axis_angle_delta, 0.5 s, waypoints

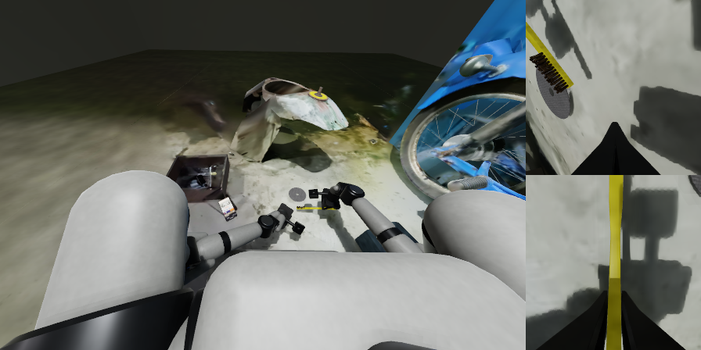R 467 -255 77, 1 11 -99, 99 -15 -1, 11. L 439 -68 48, 49 -42 -77, -59 49 -64, 0. Base. Camera 69 60 739, 68 0 -73, 1 -100 1

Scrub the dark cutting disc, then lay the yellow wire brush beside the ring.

right position: 0.0 1.0 0.2; rotation: -0.24 0.17 0.96 3.1; gripper: 0.0
left position: 0.0 -0.1 0.1; rotation: 0.69 0.64 -0.33 0.7
base: 0.0 0.0 0.0
